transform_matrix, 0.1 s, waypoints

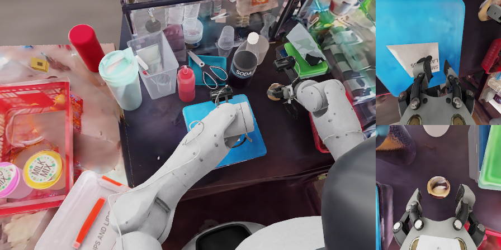R 544 -332 51, 58 3 -81, 6 -100 1, 87. L 437 -99 107, 24 -29 -93, -13 -96 26, 26. Camera 175 152 954, 34 -11 -93, -30 -95 0
right matrix: 0.813 0.056 0.579 0.544 0.049 -0.998 0.028 -0.332 0.580 0.006 -0.815 0.051; gripper: 0.087
left matrix: 0.963 -0.130 0.235 0.437 -0.060 -0.957 -0.285 -0.099 0.262 0.261 -0.929 0.107; gripper: 0.026

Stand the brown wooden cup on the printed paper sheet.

right matrix: 0.817 0.058 0.574 0.549 0.050 -0.998 0.029 -0.331 0.574 0.005 -0.819 0.030; gripper: 0.086
left matrix: 0.963 -0.131 0.235 0.437 -0.060 -0.956 -0.286 -0.099 0.262 0.261 -0.929 0.108; gripper: 0.027
